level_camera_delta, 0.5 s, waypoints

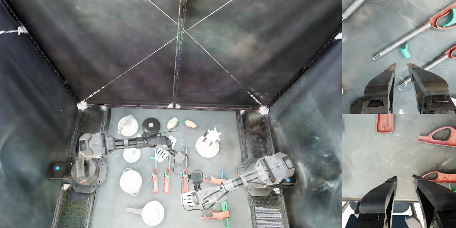R 154 1152 65, 1 100 0, 100 -1 7, 21. L 9 1201 318, 8 100 -1, -56 4 -83, 17. Camera 1264, 3 91 42, 100 -3 0

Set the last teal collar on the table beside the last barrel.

R381521467500492501499 L376499512493379505501
